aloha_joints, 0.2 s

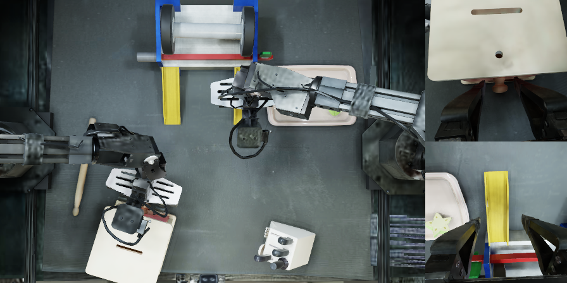R joints -18 16 12 1 61 -108, 124 -77 67, 0 1 -100, -1 100 1, 58. L joints 0 14 26 -41 68 126, -131 145 62, -61 18 -77, 27 96 1, 42. Camera -1 1 854, 3 -1 -100, 1 -100 1
[-0.001, 0.251, 0.451, -0.714, 1.185, 2.200, 0.68, -0.318, 0.272, 0.202, 0.023, 1.068, -1.885, 0.95]

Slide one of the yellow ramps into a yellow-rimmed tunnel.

[-0.001, 0.251, 0.450, -0.714, 1.185, 2.200, 0.69, -0.314, 0.288, 0.229, 0.023, 1.035, -1.882, 0.96]
